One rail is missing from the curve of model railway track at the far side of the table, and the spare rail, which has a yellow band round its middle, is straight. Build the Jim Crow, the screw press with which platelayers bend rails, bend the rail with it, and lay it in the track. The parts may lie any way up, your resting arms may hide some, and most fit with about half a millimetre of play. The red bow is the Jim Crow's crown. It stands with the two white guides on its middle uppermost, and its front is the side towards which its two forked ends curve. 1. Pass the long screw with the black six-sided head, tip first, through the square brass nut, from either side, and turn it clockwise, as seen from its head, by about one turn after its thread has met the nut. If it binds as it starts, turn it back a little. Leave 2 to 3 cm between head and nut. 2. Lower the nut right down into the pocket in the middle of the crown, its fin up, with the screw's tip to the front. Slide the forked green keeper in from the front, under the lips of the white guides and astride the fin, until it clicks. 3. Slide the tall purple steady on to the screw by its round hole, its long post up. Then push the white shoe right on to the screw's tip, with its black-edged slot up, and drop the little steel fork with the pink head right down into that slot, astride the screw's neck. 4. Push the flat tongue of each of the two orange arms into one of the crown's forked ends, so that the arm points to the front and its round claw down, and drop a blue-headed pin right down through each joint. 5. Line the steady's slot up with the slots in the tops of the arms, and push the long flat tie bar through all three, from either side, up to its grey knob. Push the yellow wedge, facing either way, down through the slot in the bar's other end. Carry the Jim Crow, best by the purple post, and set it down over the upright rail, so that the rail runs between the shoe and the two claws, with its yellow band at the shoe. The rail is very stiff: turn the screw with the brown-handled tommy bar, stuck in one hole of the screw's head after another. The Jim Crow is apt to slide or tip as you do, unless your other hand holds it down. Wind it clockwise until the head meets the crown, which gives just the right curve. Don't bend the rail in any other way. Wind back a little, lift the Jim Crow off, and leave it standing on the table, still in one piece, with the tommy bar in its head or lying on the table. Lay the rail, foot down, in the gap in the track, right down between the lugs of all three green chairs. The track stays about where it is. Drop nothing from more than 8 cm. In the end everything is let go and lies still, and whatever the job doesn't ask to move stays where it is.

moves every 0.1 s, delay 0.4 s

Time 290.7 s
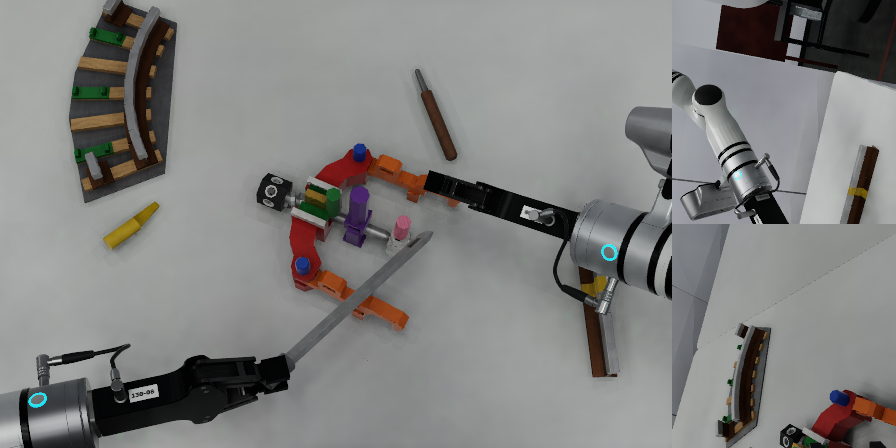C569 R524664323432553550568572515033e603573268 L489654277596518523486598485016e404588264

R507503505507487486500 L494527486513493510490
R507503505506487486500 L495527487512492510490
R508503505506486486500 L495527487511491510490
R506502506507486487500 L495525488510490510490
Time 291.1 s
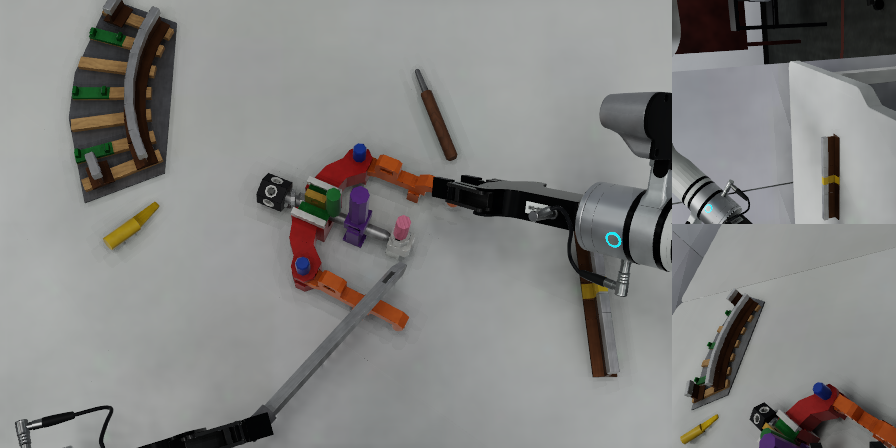C569 R526666323435561545575558531033e601568271 L486662269593522530475597505016e401592256

R506502506506485488500 L495524488509490511490
R506503505505485488500 L496524489509489511490
R503501505506485489500 L496523489508489510490
R499500503504491494500 L499513492503493506490
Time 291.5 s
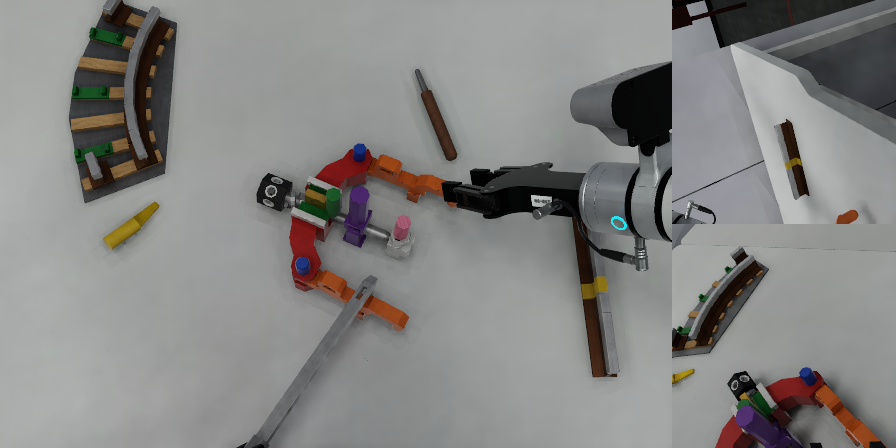C569 R529668325440571538577536553033e595561276 L483674264584529546457587524016e400601241

R502502502502492495500 L500511495501495504490
R504503502502491494500 L498513498502495504490
R501501503503491494500 L499513497502496503490
R499500502502493496500 L500509498502497502490
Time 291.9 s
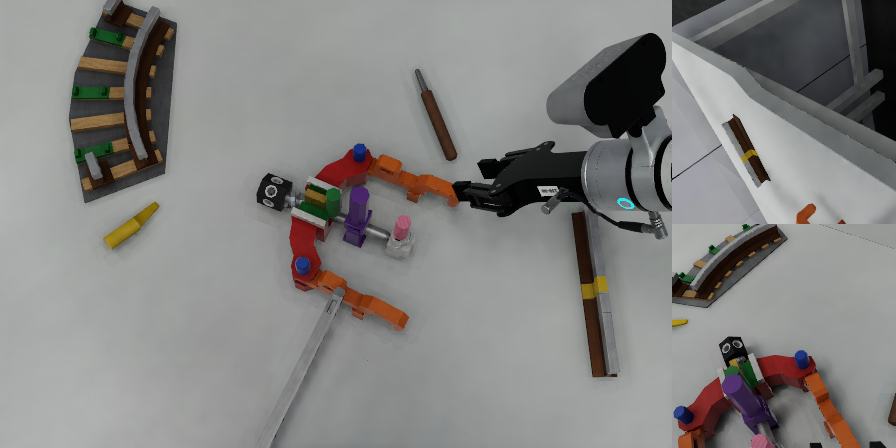C569 R532669326445577532570521568033e588557280 L481682260573533560442576529016e404607227

R500500501501497498500 L500506499
R502501502502493496500 L500502499
R505503502503488492500
R502502503503490493500
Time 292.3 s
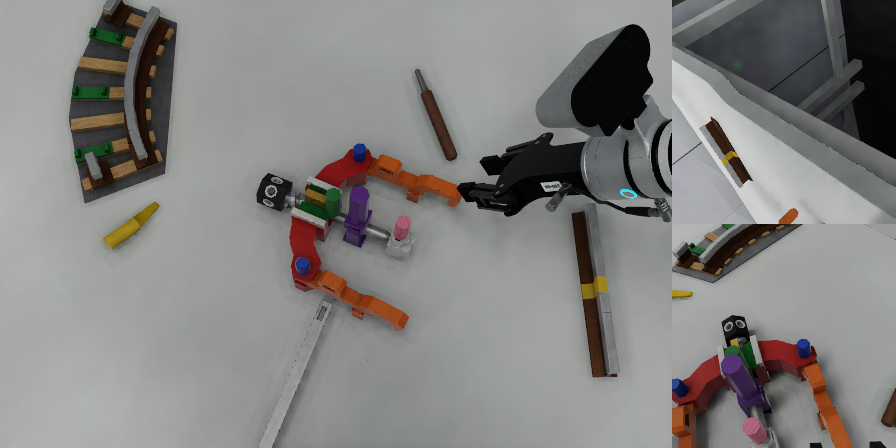C569 R533670327448581528562513577033e583555282 L481687259567535565435571527016e408610221

R500502502502489494500
R504504502502487493500
R502502503503489495500
R498500500501495498500
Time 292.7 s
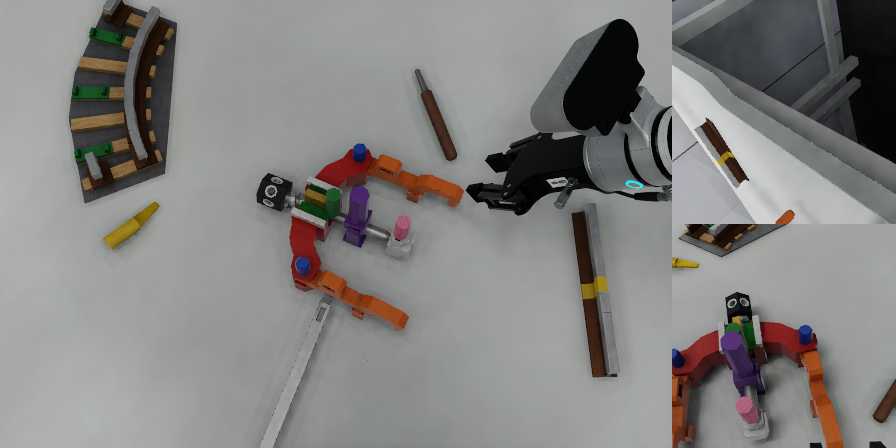C569 R535671328451584525554506584033e579554284 L481688259566535566435571527016e409611220

hold
hold
hold
hold
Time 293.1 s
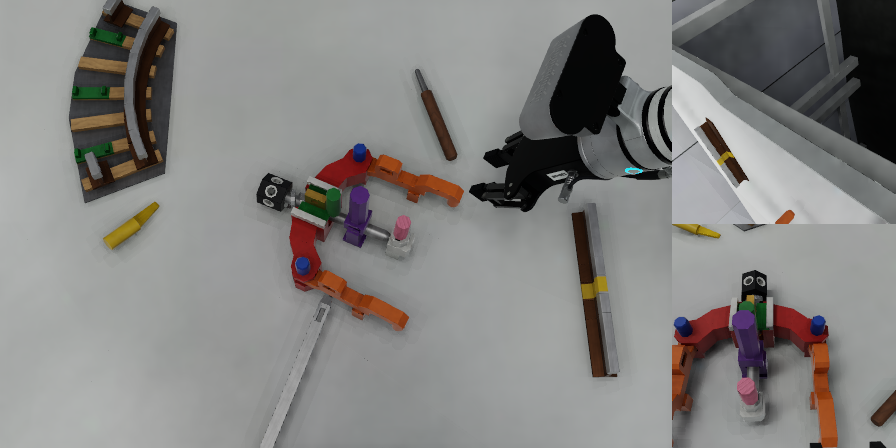C569 R536672328454586521542500591033e575554285 L481688259566535566435571527016e409611220

R490511505
R480521509
R482519503
R485519501
R486519506
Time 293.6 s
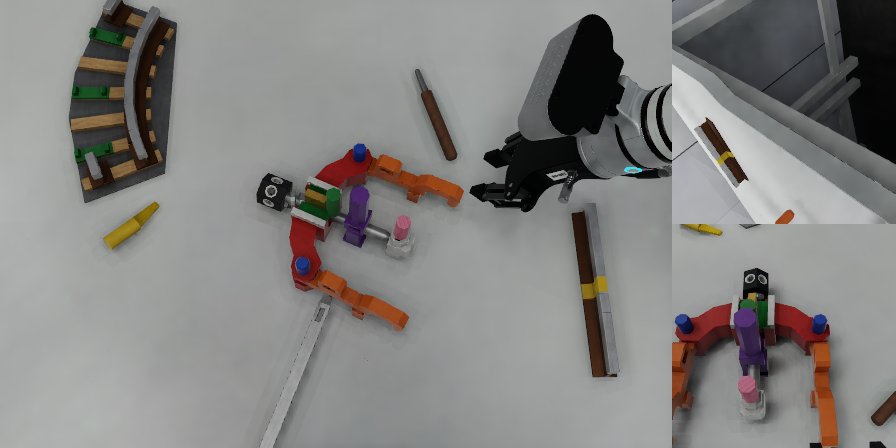C569 R536672328455587520541500591033e574553285 L481688259566535566435571527016e409611220

R484518503
R488516500
R492515501
R494513501
